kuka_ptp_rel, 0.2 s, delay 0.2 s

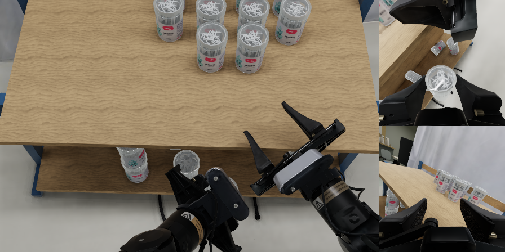R joints 23 69 -34 -12 -30 -11, 338 -122 330, 87 50 -2, 47 -81 36, 66. L joints -61 89 -64 38 30 -27, 260 -44 235, 61 -44 -66, -76 -57 -32, 51. Camera 5 20 989, 45 -2 -89, -5 -100 0

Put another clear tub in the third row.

R: PTP_REL {A1 -1.18, A2 -0.55, A3 2.86, A4 -7.18, A5 -3.99, A6 2.74}
R: GRIP(67.1)
L: PTP_REL {A1 2.32, A2 -2.97, A3 1.54, A4 -11.04, A5 -0.24, A6 18.36}
L: GRIP(10.6)
